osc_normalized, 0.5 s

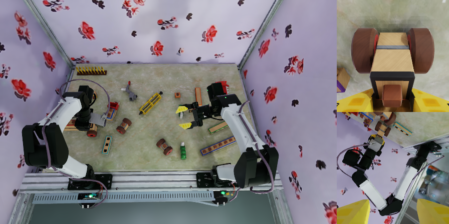R 220 -115 236, -6 92 -38, -86 -24 -44, 48. L 266 353 77, -3 28 -96, -100 -1 2, 31. Camera -121 -44 912, 48 -3 -88, -2 -100 2

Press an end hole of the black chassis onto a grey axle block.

[0.000, 0.000, 0.000, 0.000, 0.000, 0.000, -0.03, 0.012, 0.004, 0.029, 0.008, -0.012, 0.000, 1.00]
